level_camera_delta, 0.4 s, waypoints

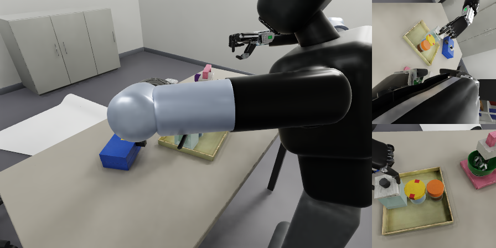R 199 271 909, -51 45 -74, -64 -77 -3, 20, tips 0 28 142, -8 67 131, -10 40 76, -28 43 76, -45 48 72. L 2 394 601, 19 98 6, 44 -14 89, 63, tips -21 -2 143, -11 73 131, 0 49 79, 16 48 69, 34 54 70. Camera 496, 0 56 83, 100 0 0

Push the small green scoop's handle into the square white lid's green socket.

R500500500500500500505t500501500i500499500m500500500r500500500 L500504500489500496456t500500500i500501500m500500500
